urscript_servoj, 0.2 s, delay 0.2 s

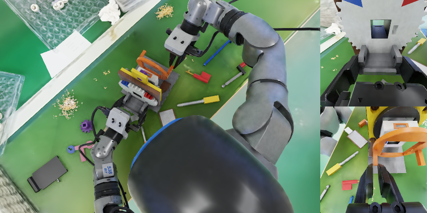R joints -49 -59 51 42 33 -33 87, 242 -184 109, -19 66 -72, 96 27 -1, 8. L joints -22 27 -35 16 -15 -9 -37, 245 -35 59, 27 -93 -27, -96 -27 -1, 65. Camera 91 14 765, 14 -13 -98, -69 -72 0
servoj([-0.8559, -1.0329, 0.8831, 0.7364, 0.5734, -0.5678, 1.5221]) # right
rq_move(229) # right
servoj([-0.3837, 0.4700, -0.6067, 0.2749, -0.2612, -0.1556, -0.6535]) # left
rq_move(53) # left

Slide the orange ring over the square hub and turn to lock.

rq_move(255) # right
servoj([-0.3931, 0.4586, -0.6111, 0.2847, -0.2565, -0.1520, -0.6500]) # left
rq_move(179) # left
